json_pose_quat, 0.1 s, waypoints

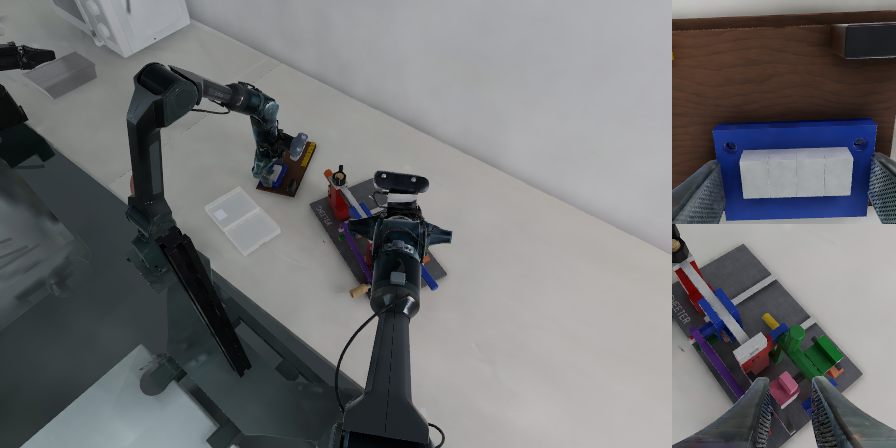R 262 -136 266, 58 32 -75, 53 -85 4, 23. L 336 307 26, 0 -1 -100, -90 -44 0, 76. Camera -153 -356 907, 44 39 -81, 67 -75 0
{"right": {"position": [0.262, -0.136, 0.266], "rotation": [0.079, -0.897, -0.264, -0.346], "gripper": 0.023}, "left": {"position": [0.336, 0.307, 0.026], "rotation": [0.002, 0.849, -0.529, 0.003], "gripper": 0.076}}

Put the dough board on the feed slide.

{"right": {"rotation": [0.078, -0.897, -0.264, -0.345], "gripper": 0.025}, "left": {"position": [0.337, 0.308, 0.022], "rotation": [0.003, 0.849, -0.528, 0.002], "gripper": 0.065}}
